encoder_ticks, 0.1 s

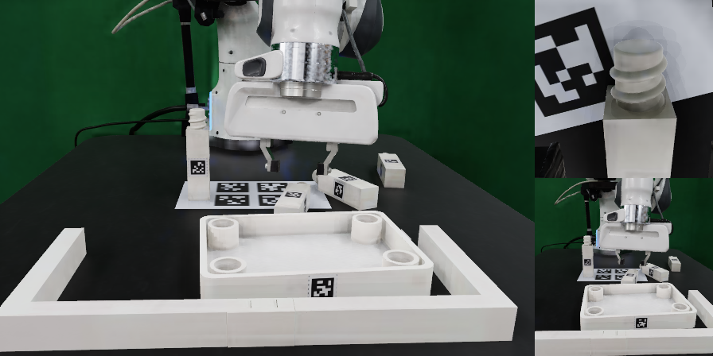R joints 22 19 -10 -164 13 191 64, 357 37 57, 15 -6 -99, 34 94 0, 51. Camera 1004 -89 232, -95 13 -28, 13 99 1
2295,2260,1939,181,2191,4220,2781,51

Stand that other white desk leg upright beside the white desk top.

2246,2336,1981,219,2173,4262,2789,52
